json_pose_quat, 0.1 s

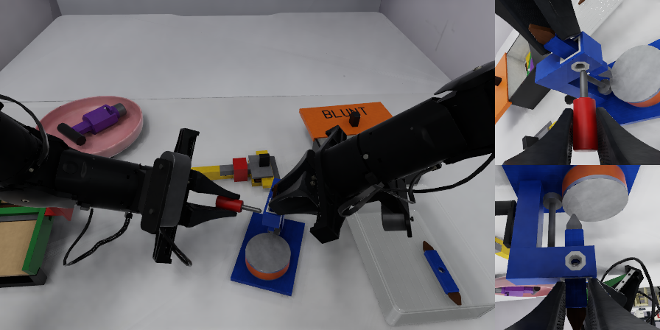R 274 -74 119, 21 68 -70, -95 30 1, 16. L 294 -4 90, 17 -87 -46, -67 24 -70, 15. Camera -2 -16 427, 74 -4 -67, -5 -100 0
{"right": {"position": [0.274, -0.074, 0.119], "rotation": [0.312, -0.542, 0.745, 0.232], "gripper": 0.016}, "left": {"position": [0.294, -0.004, 0.090], "rotation": [0.119, 0.356, -0.777, 0.505], "gripper": 0.015}}

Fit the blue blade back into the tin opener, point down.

{"right": {"gripper": 0.000}, "left": {"position": [0.293, -0.011, 0.090], "rotation": [0.117, 0.358, -0.776, 0.506], "gripper": 0.000}}
